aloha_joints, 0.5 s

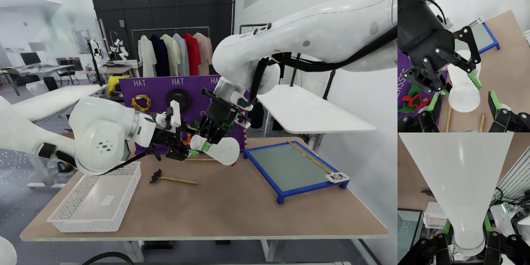R joints 23 1 10 -111 32 114 90, 437 -12 227, -19 45 -87, -93 -36 2, 47. L joints -105 -38 64 -150 -5 187 78, 429 8 245, 32 -81 -49, -88 -6 -47, 76. Camera -74 -17 558, 88 2 -48, 1 -100 -4
[-1.839, -0.657, 1.123, -2.626, -0.084, 3.259, 1.363, 0.93, 0.395, 0.018, 0.170, -1.938, 0.555, 1.984, 1.565, 0.57]

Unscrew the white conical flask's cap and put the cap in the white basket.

[-1.835, -0.648, 1.115, -2.623, -0.092, 3.255, 1.368, 0.27, 0.394, 0.018, 0.170, -1.938, 0.556, 1.984, 1.565, 0.08]
